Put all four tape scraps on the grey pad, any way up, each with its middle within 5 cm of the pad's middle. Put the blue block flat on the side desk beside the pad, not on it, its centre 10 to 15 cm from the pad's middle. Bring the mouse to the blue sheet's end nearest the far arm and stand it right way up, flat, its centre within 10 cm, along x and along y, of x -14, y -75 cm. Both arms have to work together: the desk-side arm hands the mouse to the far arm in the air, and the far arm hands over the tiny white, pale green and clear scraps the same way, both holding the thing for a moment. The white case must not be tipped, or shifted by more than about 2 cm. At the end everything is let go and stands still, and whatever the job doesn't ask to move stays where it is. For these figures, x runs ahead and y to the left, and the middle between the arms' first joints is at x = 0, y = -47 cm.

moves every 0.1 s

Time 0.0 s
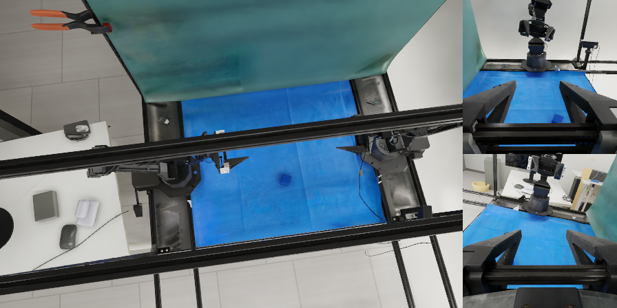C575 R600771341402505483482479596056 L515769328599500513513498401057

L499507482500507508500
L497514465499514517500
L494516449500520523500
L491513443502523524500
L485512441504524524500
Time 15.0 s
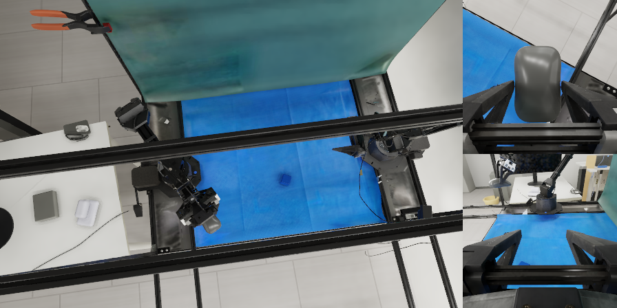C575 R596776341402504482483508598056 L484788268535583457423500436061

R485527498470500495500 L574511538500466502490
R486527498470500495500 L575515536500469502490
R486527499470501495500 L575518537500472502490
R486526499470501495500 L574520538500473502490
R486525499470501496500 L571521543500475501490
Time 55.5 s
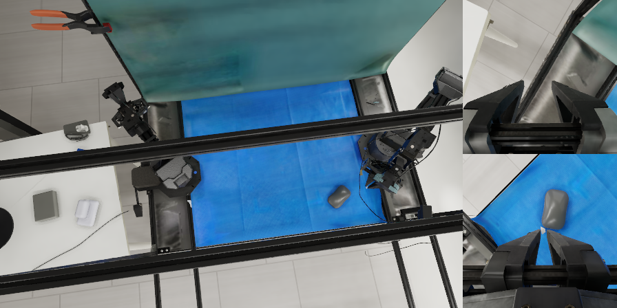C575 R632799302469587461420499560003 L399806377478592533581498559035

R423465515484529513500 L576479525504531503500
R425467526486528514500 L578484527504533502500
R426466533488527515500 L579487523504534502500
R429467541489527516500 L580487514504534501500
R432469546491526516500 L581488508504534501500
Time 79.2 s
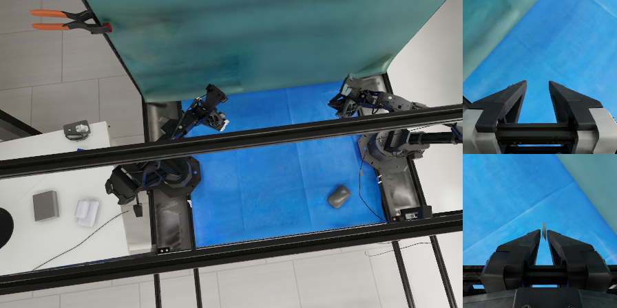C575 R599789383439575525537499593004 L492789371543579543572499431028

R450476433504473516500 L574487465508528491500
R454478430503474516500 L573489462507527491500
R457481427502475514500 L572490458506526490500
R459480425500475514500 L571492455505525490500
R455480428499478513500 L571495452505523489500
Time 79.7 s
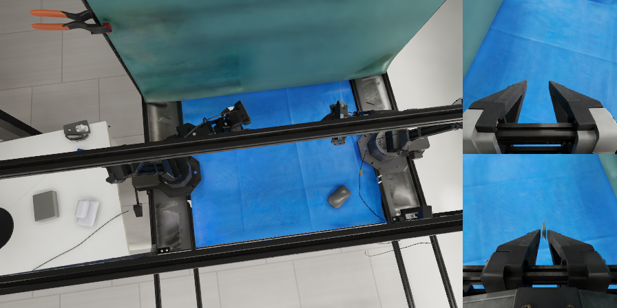C575 R581784353421562500499499600004 L523781353571564529539499408028

R449478432498481513500 L570499450504522489500
R445484452498488510500 L565501457503518491500
R443491471499494507500 L560503465502514492500
R453495486499498505500 L547505476501509495500
R463495491499499505500 L536506482501507496500
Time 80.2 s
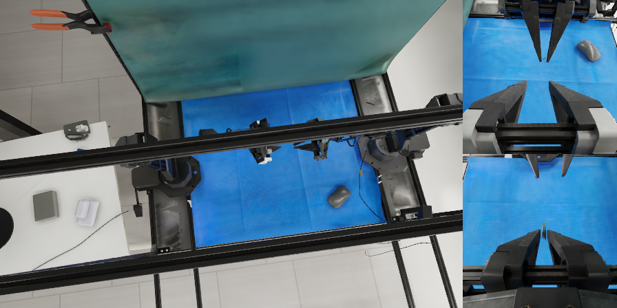C575 R562786338419557488485499599004 L548778337584552514516499401028

R477490493498500505500 L521507490501504499500
R487486495499500505500 L511508496
R492484495499499505500 L506508500
R493485494498499504500 L505509500
R493484495498499504500 L505507500
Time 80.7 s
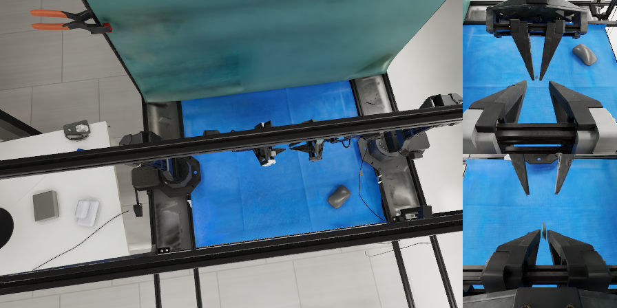C575 R558786337418556488485499599004 L551778335585551512514500401028

R494484495499500505500 L504509500
R496488497499500504500 L503506500
R498492496 L502502500
R499495498
R500497499
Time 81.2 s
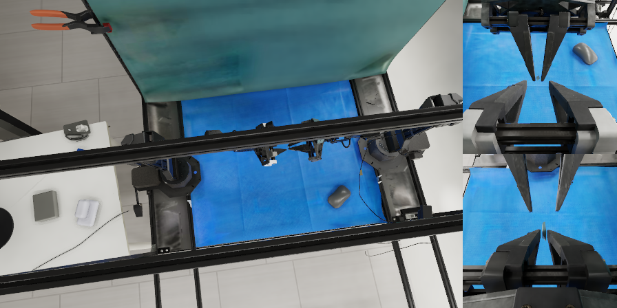C575 R557784336416554488485500599004 L552780335585552512514500401028

R500498499
R500498499
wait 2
L506506500
L512510501
L513509501
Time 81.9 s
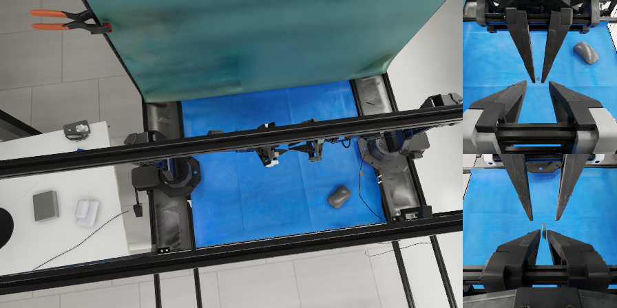C575 R557783336416553487485500599004 L554782335585552512514500401028

L511506501
L506503500
L503500501
hold
hold
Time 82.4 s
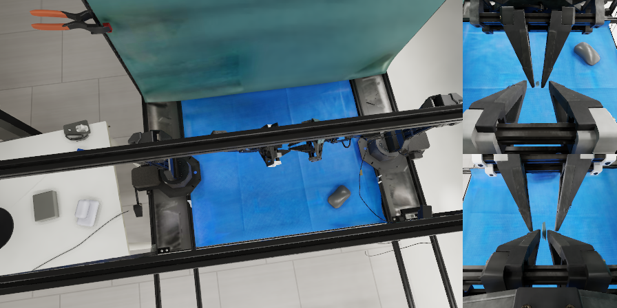C575 R557783336416553487485500599004 L556784335585552512514500401028

L500497501
L500498500
hold
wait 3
L500499500500500500495
L500499500499500500495
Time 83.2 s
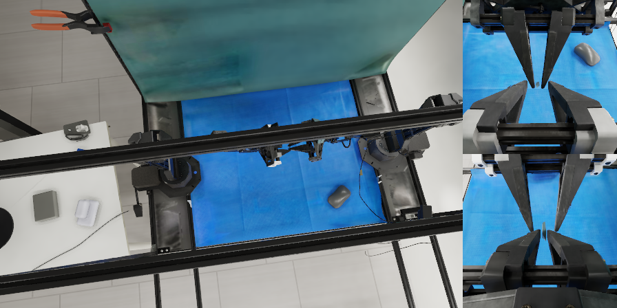C575 R557783336416553487485500599004 L556784335585552512514500401025

L500500500499500500492
L499500500500500500492
L499500501500500500492
L500500501501500500492
L499500501500500500493
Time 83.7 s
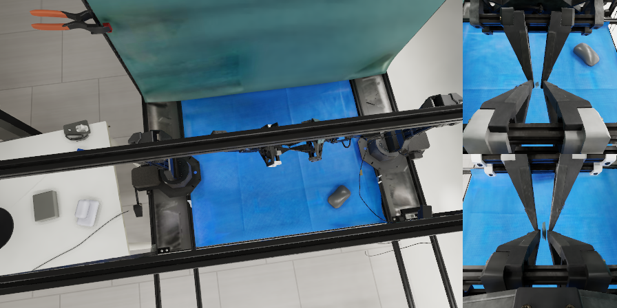C575 R557783336416553487485500599004 L556784335585552511514500401011

L500499500500500500495
L499500500500500500495
L500499500500500500495
hold
hold
hold
L500499500500500500506
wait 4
R500500501500500499514
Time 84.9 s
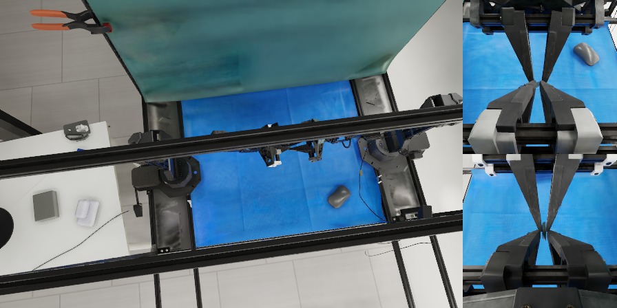C575 R557783336416553487485500599006 L556784335585552511513500401004

R500500500500500499514
R500500500500500500509
hold
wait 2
R515491502 L484491497
R530480505 L468481496
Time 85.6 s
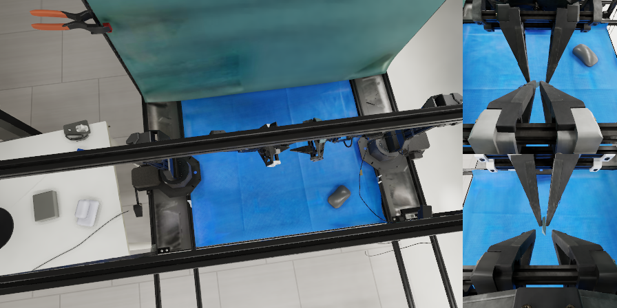C575 R560780336416552487485500599017 L554780335585551511514499401004

R549486517500503497500 L445489506500496503500
R561498528501506494500 L431506518499492507500
R557511548501513490500 L429519537498485512500
R550520561501517487500 L432526549496480515500
R545526569499522485500 L434530554495477517500
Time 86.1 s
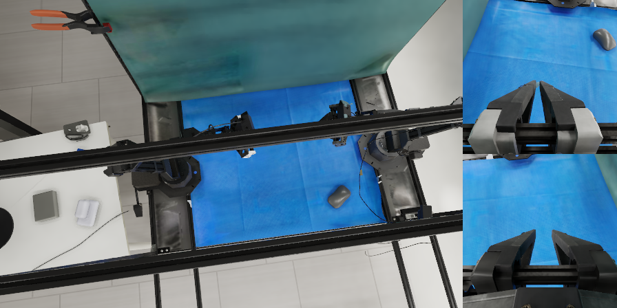C575 R582776355419559501501500600017 L526779346577559525531499405004

R544528570498524484500 L435530554494476517500
R544529568497525483500 L433531552492474517500
R546530566496526482500 L432532550490472517500
R549531563494526482500 L430532545488471516500
R552532560493527483500 L428532542487470514500
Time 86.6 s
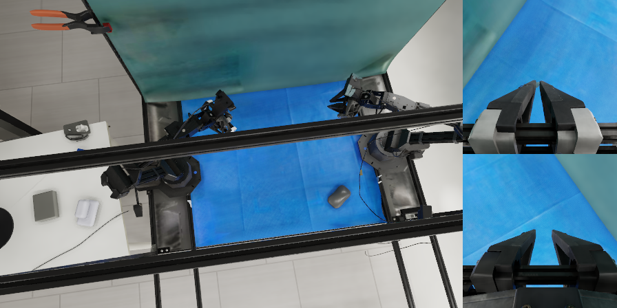C575 R601784385439575527541500591017 L497787369549576543567499426004

R555534557491528484500 L425531538487469512500
R557535554490528485500 L424530534487468511500
R558540551490528487500 L422528530488467508500
R558542548490528489500 L422527527489466506500
R560547542490523490500 L419525522490466504500
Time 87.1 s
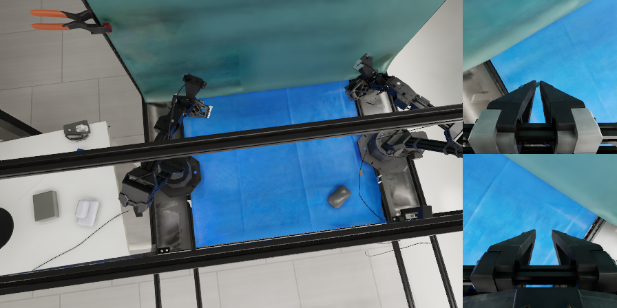C575 R625795410467586539576500565017 L464794384517585549595499469004

R561550537490518491500 L418524516491466502500
R562553530490514493500 L416523507492465501500
R562555525490511495500 L416522499493466500500
R562557518491507497500 L417520490494466500500
R562559512492505498500 L418520484494466499500
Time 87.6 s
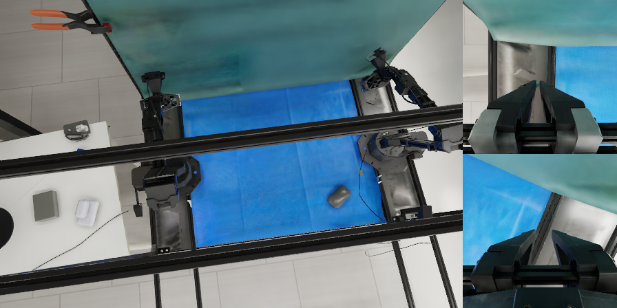C575 R652814425480591536585498552017 L427798387491588547598499522004

R561560506493504500500 L422522475493467498500
R559561501494503501500 L423524468492467497500
R552556496495503502500 L424526475490469494500
R544550493496503502500 L424528484487472491500
R530539491497502503500 L424525501487476488500
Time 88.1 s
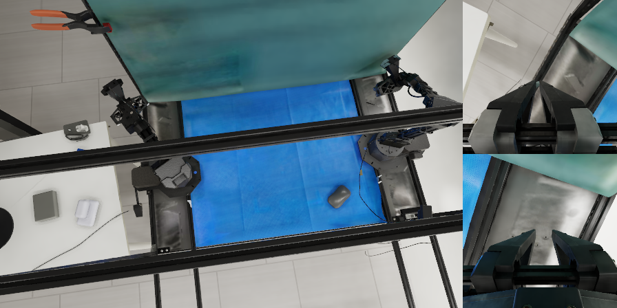C575 R677835429481592535585498552017 L392806378479594528576498565004

R520532489497502503500 L424523511487479487500
R507521489496502503500 L423521515487482487500
R500514490496502503500 L424522515488484486500
R495510489496500503500 L423522512489485487500
R494509489496499502500 L423523509490486487500
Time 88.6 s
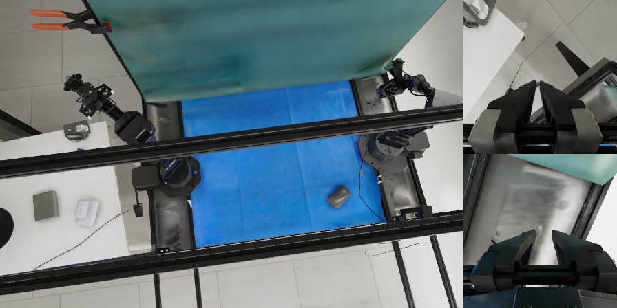C575 R681839429481592535586498550017 L358814385493599508556498583004

R495509489496499502500 L422524502492486489500
R495509489496499502500 L423526497494486491500
R496506493497500502500 L427531488496488495500
R498504495 L430535481498491497500
R498502497 L442537478499495499500
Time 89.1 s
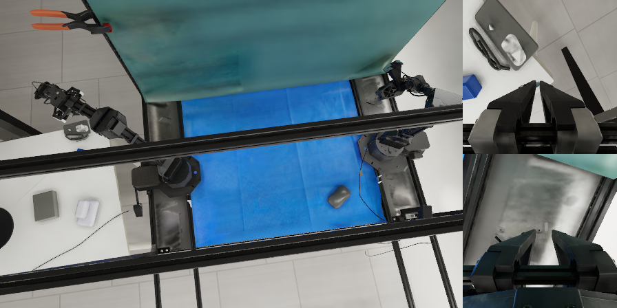C575 R680841427480592532586501551017 L325828384502600501541499591004

L453538478500499500500
L467530483
L477521488500502500500
L488509493
L495502496
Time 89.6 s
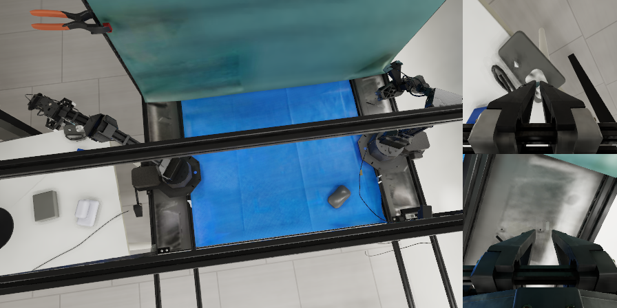C575 R680841426479592532586502551017 L313840378503600500542499591004

L498497497
L499496496
L500495497
L500496497
L500496497
L499497497
